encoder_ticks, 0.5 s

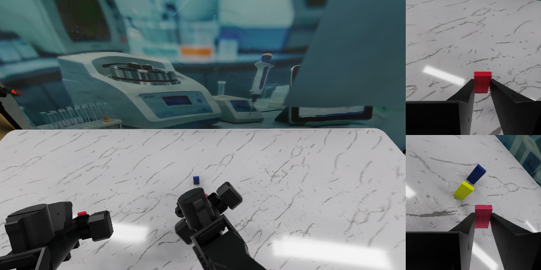R joints 33 112 64 4 24 -19, 447 -18 58, 77 1 -64, 43 -75 50, 17. L joints 14 87 41 4 0 0, 386 318 79, 72 18 -67, 24 -97 0, 17. Camera 182 -11 619, 69 1 -72, 1 -100 -1
2422,3318,2773,2089,2320,1829,17,2204,3038,2514,2093,2046,2047,17

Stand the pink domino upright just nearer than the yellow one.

2469,3280,2659,2299,2318,2092,13,2204,3038,2514,2093,2046,2047,13
